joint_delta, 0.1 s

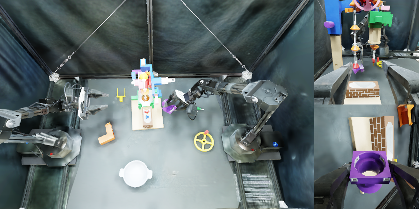R joints -49 10 35 -108 -49 -15, 181 -96 81, -26 72 -64, 4 67 74, 56. L joints 71 -15 70 67 -87 -35, 148 205 243, 3 -98 19, -100 -2 5, 48. Camera -251 -6 1043, 43 -2 -90, -2 -100 2

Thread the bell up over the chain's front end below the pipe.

R502503492502503498488 L500500500500500500501
